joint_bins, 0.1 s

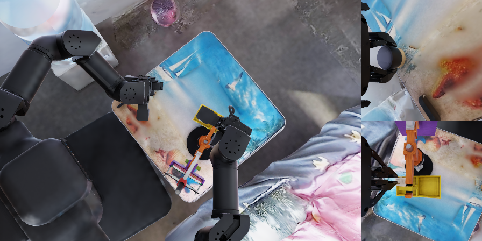R joints -67 -37 89 -85 7 26 71, 513 -170 196, 3 4 -100, 93 37 4, 6. L joints -67 31 -126 -96 -21 43 -52, 415 201 35, 24 25 -94, -73 69 0, 53. Camera 313 -153 1497, 7 9 -99, 78 -62 0

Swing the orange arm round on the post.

128 128 128 128 128 128 128 15 126 129 128 126 128 128 127 28
